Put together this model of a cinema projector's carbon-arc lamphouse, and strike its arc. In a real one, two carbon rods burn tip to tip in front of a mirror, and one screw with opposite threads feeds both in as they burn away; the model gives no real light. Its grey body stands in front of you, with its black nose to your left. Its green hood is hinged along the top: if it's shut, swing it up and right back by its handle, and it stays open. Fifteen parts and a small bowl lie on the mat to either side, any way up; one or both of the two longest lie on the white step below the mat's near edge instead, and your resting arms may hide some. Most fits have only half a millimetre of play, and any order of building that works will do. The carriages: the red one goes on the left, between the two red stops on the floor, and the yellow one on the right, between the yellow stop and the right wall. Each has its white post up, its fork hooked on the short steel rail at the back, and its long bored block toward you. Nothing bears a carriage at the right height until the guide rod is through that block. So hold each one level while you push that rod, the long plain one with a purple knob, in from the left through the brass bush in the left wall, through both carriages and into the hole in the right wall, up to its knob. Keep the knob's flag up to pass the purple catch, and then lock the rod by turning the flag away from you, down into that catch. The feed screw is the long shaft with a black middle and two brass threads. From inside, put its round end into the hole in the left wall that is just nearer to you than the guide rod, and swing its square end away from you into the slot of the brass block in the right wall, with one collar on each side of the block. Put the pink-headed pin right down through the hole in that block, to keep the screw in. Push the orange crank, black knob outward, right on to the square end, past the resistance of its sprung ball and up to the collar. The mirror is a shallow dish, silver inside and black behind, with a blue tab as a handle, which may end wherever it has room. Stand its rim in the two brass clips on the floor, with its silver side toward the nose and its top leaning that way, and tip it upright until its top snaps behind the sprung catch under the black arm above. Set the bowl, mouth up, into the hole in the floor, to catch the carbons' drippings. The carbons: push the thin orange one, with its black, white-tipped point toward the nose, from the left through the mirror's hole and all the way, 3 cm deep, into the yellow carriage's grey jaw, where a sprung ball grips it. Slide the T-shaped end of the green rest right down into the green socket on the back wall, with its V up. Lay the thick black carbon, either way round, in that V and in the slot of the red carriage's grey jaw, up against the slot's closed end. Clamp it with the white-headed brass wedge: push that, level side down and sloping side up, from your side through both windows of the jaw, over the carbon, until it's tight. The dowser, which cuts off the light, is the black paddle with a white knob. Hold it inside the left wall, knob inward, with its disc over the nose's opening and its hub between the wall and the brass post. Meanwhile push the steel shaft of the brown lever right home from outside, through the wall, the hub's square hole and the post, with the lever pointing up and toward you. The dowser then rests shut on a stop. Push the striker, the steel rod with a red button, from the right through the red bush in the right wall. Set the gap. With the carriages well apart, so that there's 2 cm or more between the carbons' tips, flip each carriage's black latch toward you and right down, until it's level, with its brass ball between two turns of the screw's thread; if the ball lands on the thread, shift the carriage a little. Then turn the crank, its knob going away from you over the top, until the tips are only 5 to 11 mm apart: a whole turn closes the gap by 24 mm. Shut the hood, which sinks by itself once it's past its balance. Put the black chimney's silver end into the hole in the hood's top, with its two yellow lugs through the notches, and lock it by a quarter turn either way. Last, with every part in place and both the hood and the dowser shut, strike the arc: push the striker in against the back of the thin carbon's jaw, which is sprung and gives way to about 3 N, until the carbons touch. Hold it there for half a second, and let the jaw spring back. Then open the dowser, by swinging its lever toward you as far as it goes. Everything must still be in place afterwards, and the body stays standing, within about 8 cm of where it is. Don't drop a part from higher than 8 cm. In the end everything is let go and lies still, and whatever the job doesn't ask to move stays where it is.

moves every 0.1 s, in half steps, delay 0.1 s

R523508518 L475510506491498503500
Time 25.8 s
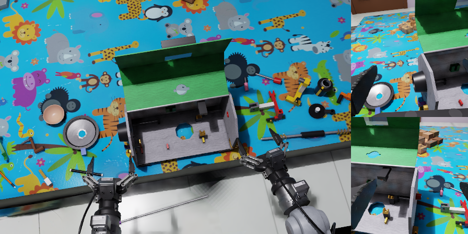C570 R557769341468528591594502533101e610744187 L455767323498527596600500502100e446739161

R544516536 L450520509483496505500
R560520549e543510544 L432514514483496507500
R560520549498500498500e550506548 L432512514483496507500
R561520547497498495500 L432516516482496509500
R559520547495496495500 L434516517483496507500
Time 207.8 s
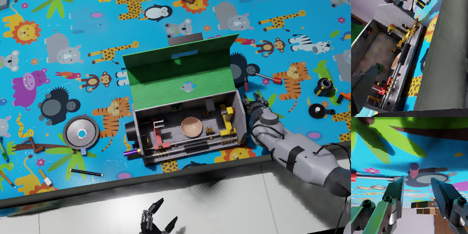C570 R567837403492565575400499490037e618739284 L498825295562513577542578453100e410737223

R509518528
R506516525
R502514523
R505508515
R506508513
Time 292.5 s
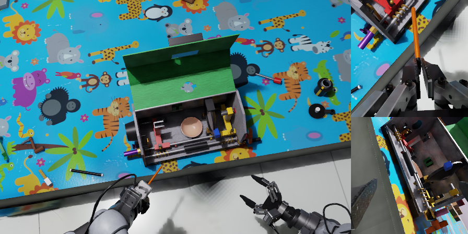C570 R556821312420509559526417548100e647730250 L478809305524586546579510440006e396715213

L556486530508524499494
L535496545506520499494
L525502563508522499494
L519502578510524500494e507502564
L509500550506514499494e501492549
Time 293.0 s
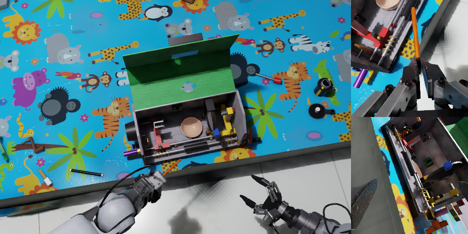C570 R556821312420509559526417548100e647730250 L490809317536582544564513424006e398718225

L505502552508512501494
L518506560508518499494
L521504577510522500494
L507500554506514501494
L507502554508512501494
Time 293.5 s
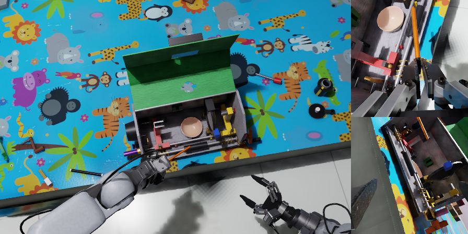C570 R556821312420509559526417548100e647730250 L493811330542580543553518417006e400719237

L517504564510518500494
L519506575511522498494e522500561
L507502554508514499494e513494543
L503504553508512501494
L518506560510518500494
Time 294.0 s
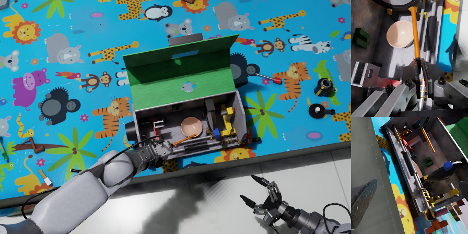C570 R556821312420509559526417548100e647730250 L498813343549577541539523411006e404719248

L518504572512520500494
L507502552508512499494
L502502545506510501494
L508504538506512501494
L509500540506510499494
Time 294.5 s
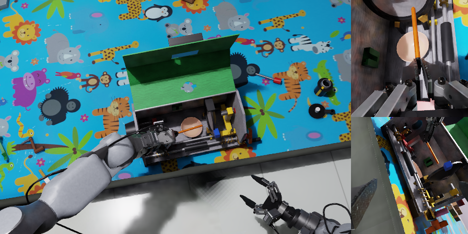C570 R556821312420509559526417548100e647730250 L502814355554574540528529408006e410721256

L505500531504508499494
L501500527504506501494
L502498523504506501494
L505496519504506499494
L503496519
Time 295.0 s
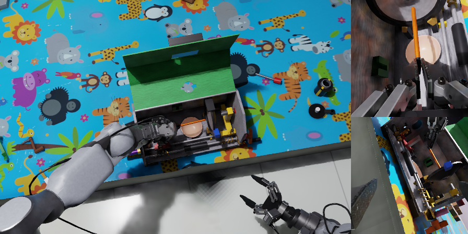C570 R556821312420509559526417548100e647730250 L503815361558572538521532408006e414721262

L503498517502504500494
L505498517504506501494
L502496513
L499496506
L502494502
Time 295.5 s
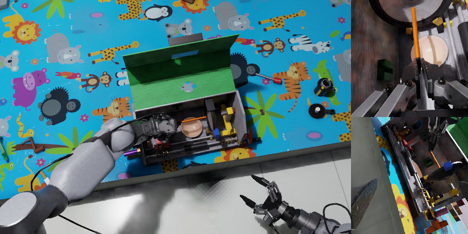C570 R556821312420509559526417548100e647730250 L504816364558572538519533408006e416722264

L502494502
L502494502
L502494502
L502494502
L502496502
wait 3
L506498501
L512498502
L514498502
L513498504
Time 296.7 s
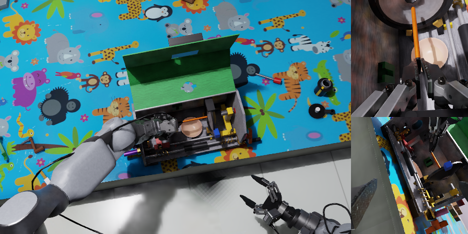C570 R556821312420509559526417548100e647730250 L505815364558572538519534408006e416722265

L513498504
L511498504
L509498504
L511498506
L511498504
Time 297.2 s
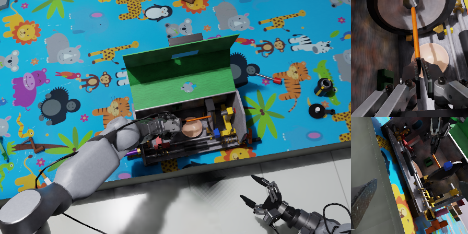C570 R556821312420509559526417548100e647730250 L509815365559572538518533408006e418722266

L511498504
L511498504
L511498504
L511498504
L511500506
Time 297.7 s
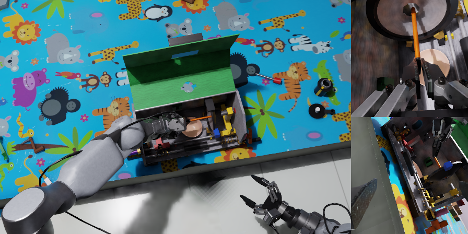C570 R556821312420509559526417548100e647730250 L512815365559572538518534408006e419723267

L511500504
L509500506
L509500506
L509498504
L509498504
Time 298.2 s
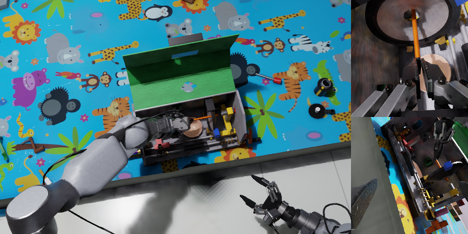C570 R556821312420509559526417548100e647730250 L515815366559572538518534408006e421724268

L513498504
L513498504
L511500506
L509500506
L509500504
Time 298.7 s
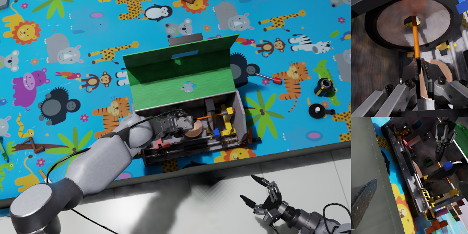C570 R556821312420509559526417548100e647730250 L518815367559572538518534408006e423724270

L509500504
L515500505
L514500502
L512500502
L512500502
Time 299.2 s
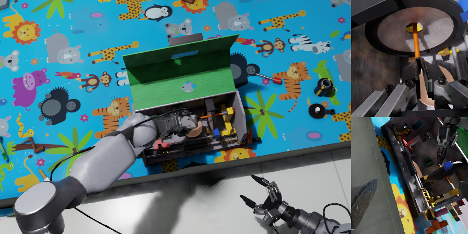C570 R556821312420509559526417548100e647730250 L520815368558572538519534408006e424725271

L512500502
L514500502
L516500503
L514500502
L514500502
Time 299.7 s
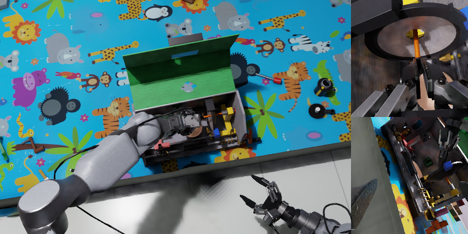C570 R556821312420509559526417548100e647730250 L523815368558572538519534408006e426725272

L514500502
L514500500
L506502499
L506500499
L500500500
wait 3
L500500500500500500514
L500500500500500500509
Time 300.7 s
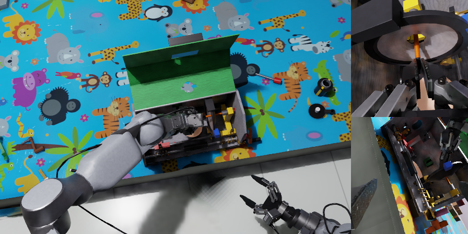C570 R556821312420509559526417548100e647730250 L525815369558572538519534408008e427725273

L500500500500500500506
hold
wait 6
L484480487
L468458476
L456444474500496500500
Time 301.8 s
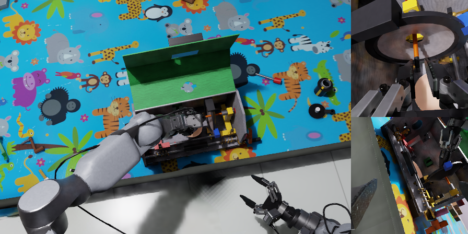C570 R556821312420509559526417548100e647730250 L522813367558572538519534408015e424724271

L457438476500494498500
L447428478501486494507
L430422484501476492507
L424416482499472492505
L427418475497472491500
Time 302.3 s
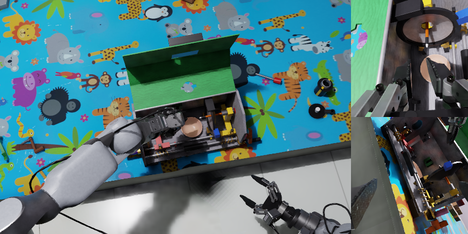C570 R556821312420509559526417548100e647730250 L506796363554570546533533411020e409717259

L427414477499472492500e451480422
L423416476501472492500e455478423
L430438480501474492500
L436462481499478494500
L445476480497482495500
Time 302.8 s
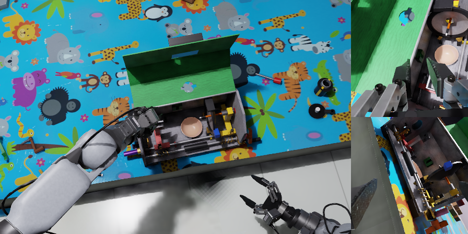C570 R556821312420509559526417548100e647730250 L484777358545567559558529424021e397711240

L442500484499482496500
L440520485501482496500
L435538478497482495500
L456524484496488497500
L453524488498486498500
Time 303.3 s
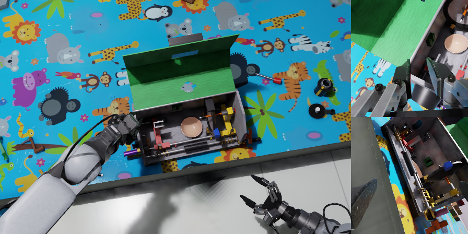C570 R556821312420509559526417548100e647730250 L471779355538566565569526432021e394708231

L443526488501482496500
L430538482497480495500
L452528485496486497500
L449526487498486498500
L443528488499484496500
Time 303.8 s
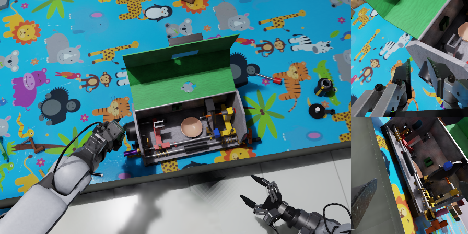C570 R556821312420509559526417548100e647730250 L457785353531565570579523443021e392706224

L428538483496480497500
L449526487498486498500
L452524485498488498500
L440528485498484498500
L426536483498480498500
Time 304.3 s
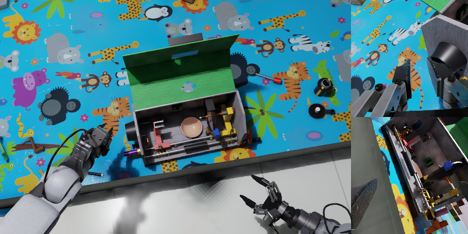C570 R556821312420509559526417548100e647730250 L445791351524565573586520453021e392705220

L449526487498486498500
L450526485496486497500
L439528487499482496500
L426536483498480498500
L450528485498486498500
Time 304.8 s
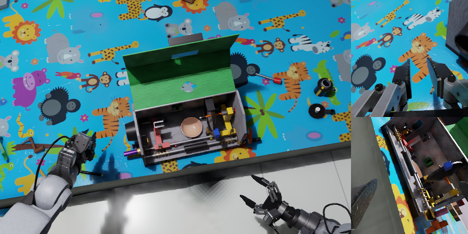C570 R556821312420509559526417548100e647730250 L428798347514564575593517468021e391704216

L449524487498486498500
L440528485499484496500
L426534481496480497500
L448526485498486500500
L451524487498488498500
